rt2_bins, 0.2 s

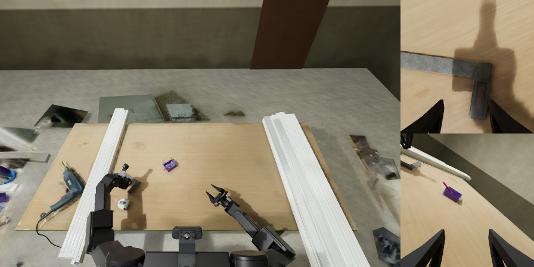R 464 -96 110, 67 75 4, 62 -58 53, 49. L 532 423 84, 43 -20 -88, -43 -90 -1, 49. Camera -101 -49 1250, 66 1 -75, 0 -100 -1

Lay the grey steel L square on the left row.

0 128 128 128 128 128 128 127 134 128 131 128 128 156 128
